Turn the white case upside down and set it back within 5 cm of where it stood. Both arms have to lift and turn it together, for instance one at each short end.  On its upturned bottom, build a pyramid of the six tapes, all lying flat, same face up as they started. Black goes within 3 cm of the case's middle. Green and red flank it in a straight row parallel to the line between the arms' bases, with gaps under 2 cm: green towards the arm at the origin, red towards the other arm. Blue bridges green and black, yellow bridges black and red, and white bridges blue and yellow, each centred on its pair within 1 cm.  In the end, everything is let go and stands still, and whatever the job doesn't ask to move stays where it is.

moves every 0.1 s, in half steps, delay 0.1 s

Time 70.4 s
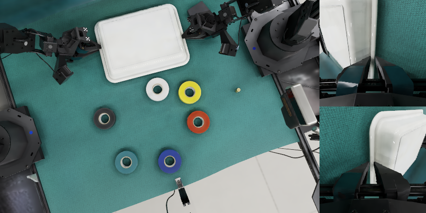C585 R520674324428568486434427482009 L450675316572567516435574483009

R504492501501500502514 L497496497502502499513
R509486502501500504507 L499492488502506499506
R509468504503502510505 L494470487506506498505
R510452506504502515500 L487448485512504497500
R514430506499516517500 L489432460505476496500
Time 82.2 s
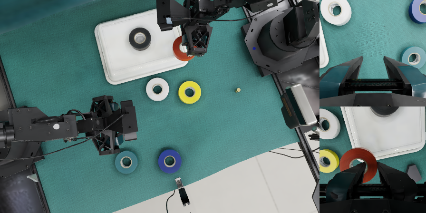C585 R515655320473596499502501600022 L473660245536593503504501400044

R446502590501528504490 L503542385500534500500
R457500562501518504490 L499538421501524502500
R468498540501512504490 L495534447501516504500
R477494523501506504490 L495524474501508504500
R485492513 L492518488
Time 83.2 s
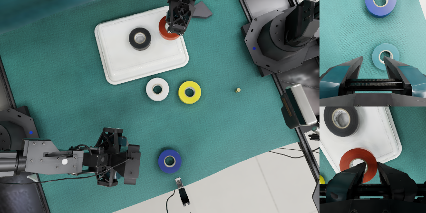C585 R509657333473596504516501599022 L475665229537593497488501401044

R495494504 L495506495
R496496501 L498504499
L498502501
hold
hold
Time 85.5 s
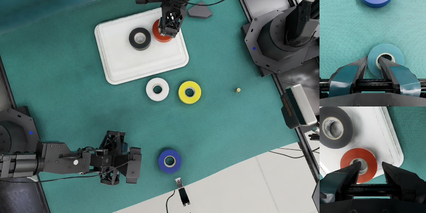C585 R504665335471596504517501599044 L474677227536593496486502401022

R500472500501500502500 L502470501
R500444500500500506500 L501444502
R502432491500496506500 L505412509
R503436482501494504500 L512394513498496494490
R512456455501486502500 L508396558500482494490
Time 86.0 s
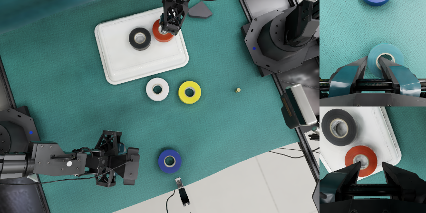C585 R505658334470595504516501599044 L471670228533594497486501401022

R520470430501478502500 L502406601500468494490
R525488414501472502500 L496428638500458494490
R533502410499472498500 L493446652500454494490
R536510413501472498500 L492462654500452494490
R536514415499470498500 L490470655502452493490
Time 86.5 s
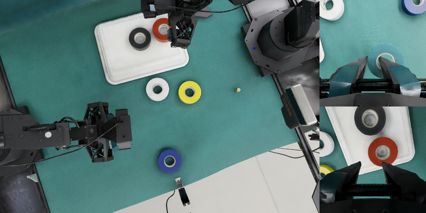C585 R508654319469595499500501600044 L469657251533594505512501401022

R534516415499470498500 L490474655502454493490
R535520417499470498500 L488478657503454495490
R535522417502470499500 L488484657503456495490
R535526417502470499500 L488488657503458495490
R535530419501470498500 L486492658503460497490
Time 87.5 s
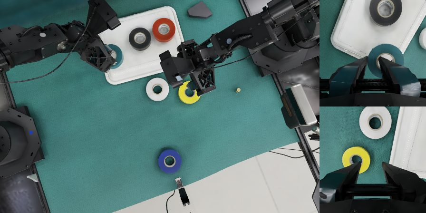C585 R519664286473595487460501592044 L460658312525594523566501425022

R514520490501494496500 L504488536503494497490
R512514497 L506486521
R508510500 L509482516505498496490
R509510502 L506482515505498495490
R509510502 L508482514505500495490
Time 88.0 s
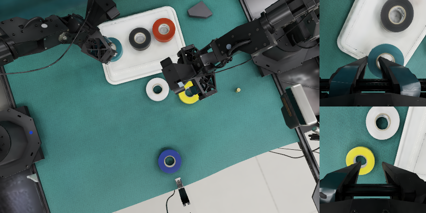C585 R519665285473595486459502591044 L460659314524594523567501426022

R509510504 L508482514
R509508502 L505486511
R504504501 L502490508
R504504499 L501492504
L501494504
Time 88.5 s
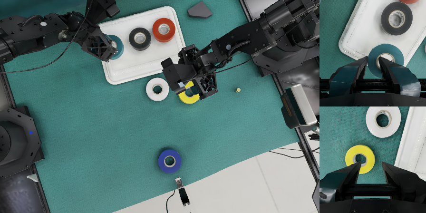C585 R520666285475596487458502591044 L460658316525594525567501426022

L501492502
L502494501
hold
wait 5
R499522498 L502518506
R501544496 L505540511
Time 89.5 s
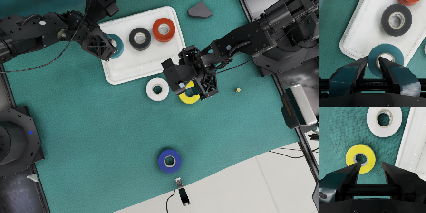C585 R521667285475596487458502591044 L461657316526593526567501426022

R505558495 L506554513
R503558497 L505560511
R500536500 L504544505
R501516502 L500530500
L499520498
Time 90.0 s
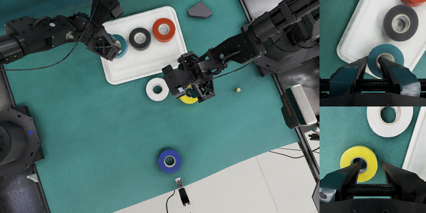C585 R521676284474596486458502591044 L462663318527593526567501426022

L496518499
L497516497
L497512497
R502502501502500499460 L498508499499500502523
R502502501502500499460 L499506498499500502523
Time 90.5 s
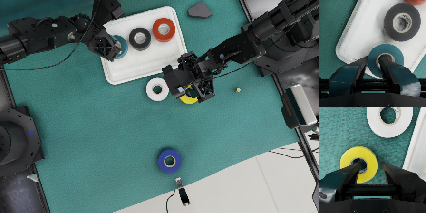C585 R521676284474596486458501591037 L462665318526593525567501426023

R500500500500500500470 L499504498499498502519
R500500500500500500479
R500500500500502500479
R500500500500502500479
hold
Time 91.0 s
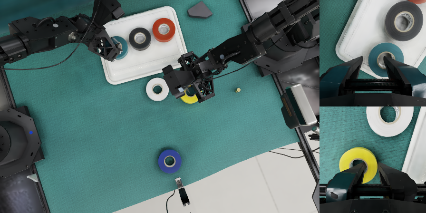C585 R521677284474596487458501591022 L462665318525593525568501427043

R500470500 L502470499501500498500
R500444500 L500442500505500495500
R495422497 L507430473505506495500
R486414494497500505490 L516428446505514495500
R478404502498504507490 L529454396503526497500
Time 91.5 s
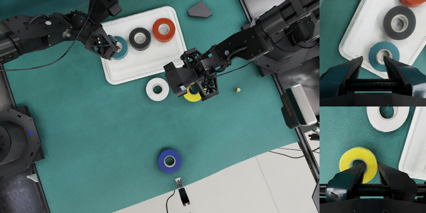C585 R523670285477597488458501591022 L462658317527593526567501426043

R474396511498508507490 L538478356501536498500
R463402538498516507490 L547498337501542498500
R452414559498524507490 L548504339503544497500
R443434578498532507490 L552510344503544497500
R440448583498534507490 L554514345501544498500
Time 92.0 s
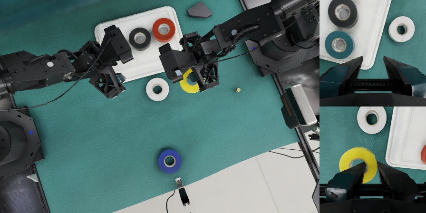C585 R518654293476597491469501595022 L474654285536591518542502409043

R440460588498534507490 L558520346501544496500
R438468590498534507490 L559524350501544496500
R441480592500532506490 L564532353499542498500
R440486590499532504490 L570534358500540500500
R440492590499530504490 L582530365501538498500
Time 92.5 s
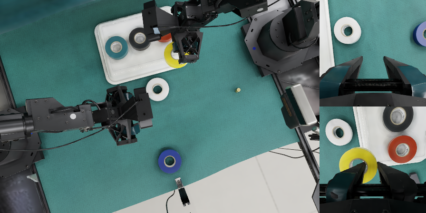C585 R509651312474596497492501600022 L488659253543590506511501401043

R441492592500530506490 L588532369501536496500
R448496579502524506490 L582530392501528496500
R453496569502520506490 L574526410501522496500
R462496548500514506490 L555520443499514498500
R468494534500510506490 L540514464499508498500
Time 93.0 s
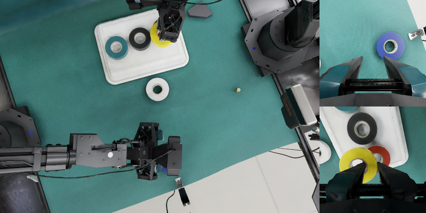C585 R501653327474597502509501600022 L504665231545589498492501400043

R476488519500506506490 L522504481
R480484512500504506490 L509500489
R481482507500502506490 L504498493
R484484509502502506490 L502498493
R484484509502502506490 L500496494
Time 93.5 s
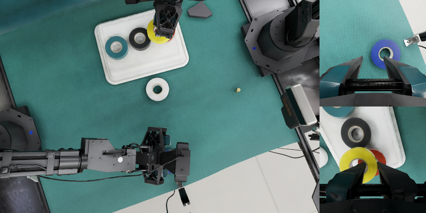C585 R500653329474597502510501599022 L507666230545589497491501400043

R486484508502502506490 L500496494
R490488507
R493492506
R494494502
R498496501
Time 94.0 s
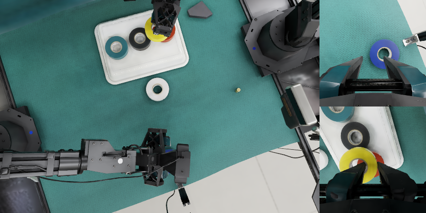C585 R498652330472596502511501599022 L507666229545589497490501400043

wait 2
R491520505 L505522496
R484542509 L510544493
R481552507 L512560490
R481550505 L509562493
R490532503 L505542496
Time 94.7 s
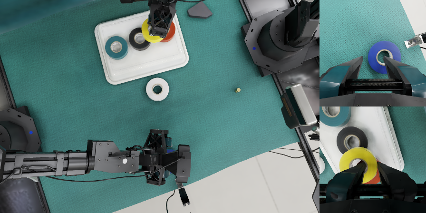C585 R495658331472596503512501599022 L509674227546589497490501401043

R496516499 L502524499
R498506501 L500508500
R499504498 L498508501
R502504499 L498506501
L500506500
L498506501
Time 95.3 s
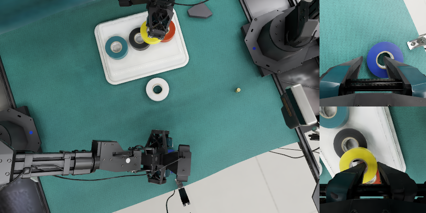C585 R494660331472596503512501599022 L509676227546589497490501401043

L498504501
R500500500500500500523 L498504501501500502460
R500500500500500500523 L498506501501500502460
R500500500500500500519 L499500502500500500470
L500500500500500500477
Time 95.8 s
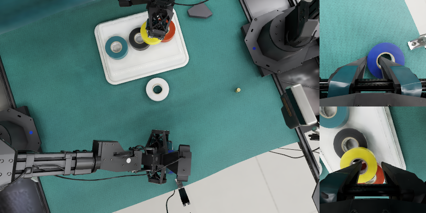C585 R494660331472596503512501599042 L509677227545589497490502401024

L498500501500500500477
L498500501500500500477
hold
R500472500501500502500 L499472502
R500444500500500506500 L500444500
R503432489500496506500 L497412503
R508434477500494506500 L500384508
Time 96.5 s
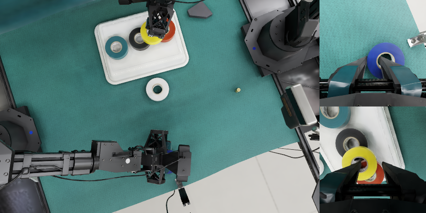C585 R494655331471596502511501599044 L507673228543590497490502401024

R518458447501486504500 L473376537500492494490
R525474420502478506500 L443380564500486494490
R534496401499472504500 L416406599501478496490
R538510400499472502500 L403436619499470498490
R539520402499472502500 L399462628499466498490
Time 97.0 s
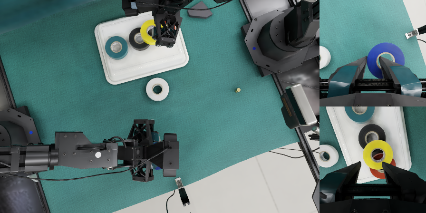C585 R498650319468595499499501600044 L498653238545589501498502400024

R535522405499472504500 L402474630499464498490
R533528405499470504500 L407482634501462498490
R529530404499470504500 L412488637500458500490
R523534406499472504500 L422494643500456500490
R519540405499472502500 L427498647500456500490
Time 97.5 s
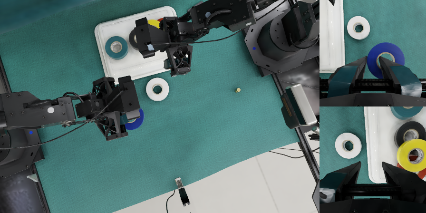C585 R502655299465593491478501598044 L478649267543589513526502403024

R512550409500474500500 L439502650500456500490
R505552413499476498500 L447504652500456500490
R496546426499482498500 L471508656500460500490
R484534436500486500500 L489508659500464500490
R484522457501492502500 L506508640501472498490
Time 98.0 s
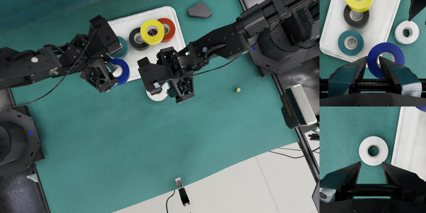C585 R502663281466593485462501592044 L467650299537589526555502416024

R487514470 L515508618501478498490
R493508483 L521504581501488498490
R499504490 L518500555500492500490
R502502493 L511500532
R502500493 L505496519
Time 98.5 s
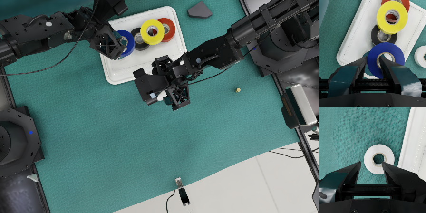C585 R500666277465592484459500591044 L470652317533589530564502423024

R502500493 L501496512
R502502493 L499494511
R502500493 L499494511
R503502497 L501492510
L498496509
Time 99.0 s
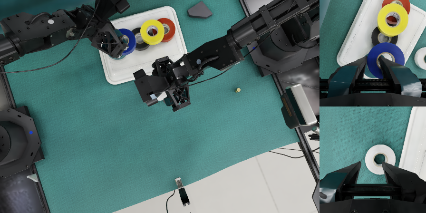C585 R500666276465592484459501591044 L470652318533589530565502424024

L500498506
hold
hold
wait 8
R499522496 L503520510
R498544492 L507542517
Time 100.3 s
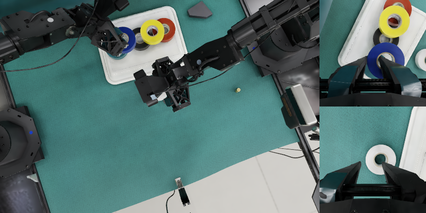C585 R500666276465592484459501591044 L470652319533589531565502424024

R498562494 L509552518
R499562496 L509548516
R502542499 L507528509
R502522501 L503512503
R502510501
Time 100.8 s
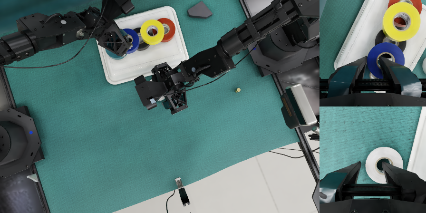C585 R499675275465592484459501591044 L472660322533589531566502425024

R502506501
R502504501
R504506501
R502504501499500498460 L498502501500502500521
R502502501499500498460 L500500500500500500521
R502502501499498498470 L500500500500500500518
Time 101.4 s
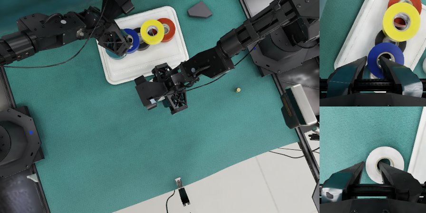C585 R499676275465592483459501591024 L472660322534589531565502424041

R501502502500500500477
R501502502500500500477
R501500502500500500477
hold
R501474502 L500472500503500497500
R501446502 L499446498
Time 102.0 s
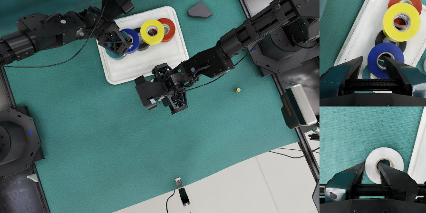C585 R499676275466592483459501591024 L472660322533589531565502424044

R496412501 L494418493505500495500
R487384497498500507490 L488404489
R477360513498506509490 L458416460
R469344532496512509490 L428434435
R455364575498524507490 L403464413
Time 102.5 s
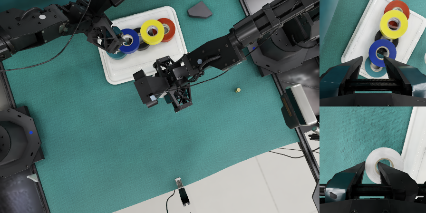C585 R501658277468594485460501592024 L466644317536587533565502424044

R444390609496534507490 L395486407
R438432634498540507490 L393504408
R438454640498542509490 L393512410
R445472622498536509490 L407520420
R448484604500530508490 L420524431
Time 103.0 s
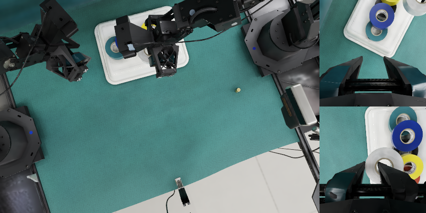C585 R492647301465594493483501599024 L447642300536587533565502424044

R459494570500520506490 L445528451
R467492545500512506490 L459526466
R477488521500506506490 L476522482
R482486509500502506490 L487518489
R482482503500502506490 L492516494
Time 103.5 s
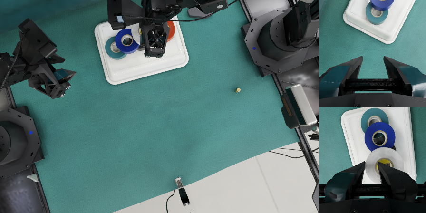C585 R488649313465593498495501600024 L438643292537587534565502424044

R482482503500502506490 L493516496
R482482503500502506490 L493516496
R484482502500502506490 L493516496
R487486504 L495514495
R493492504 L497510497
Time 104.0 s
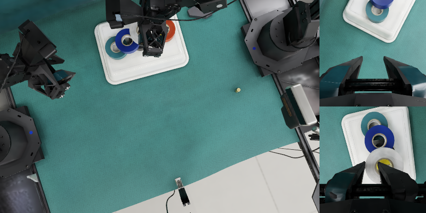C585 R486647313463593498495501600024 L437645292536587533565502424044

R497496503 L500504500
L500506500
L500502500
hold
hold
